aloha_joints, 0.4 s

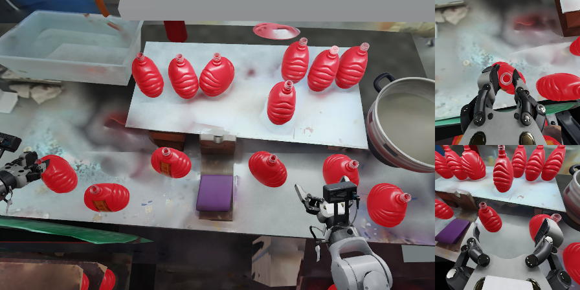R joints -101 -77 91 -122 -76 -3 25, 459 -233 204, 95 16 -25, 16 -99 -1, 121. L joints 63 -31 -77 -61 32 -33 -34, 521 561 162, 70 -17 -69, -23 -97 1, 24. Camera 245 39 923, 40 0 -92, 1 -100 0
[1.102, -0.542, -1.337, -1.058, 0.567, -0.570, -0.587, 0.20, -1.771, -1.338, 1.592, -2.124, -1.334, -0.059, 0.438, 1.00]

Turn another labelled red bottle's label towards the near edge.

[1.107, -0.527, -1.353, -1.078, 0.552, -0.568, -0.588, 0.00, -1.771, -1.338, 1.592, -2.124, -1.334, -0.059, 0.438, 1.00]
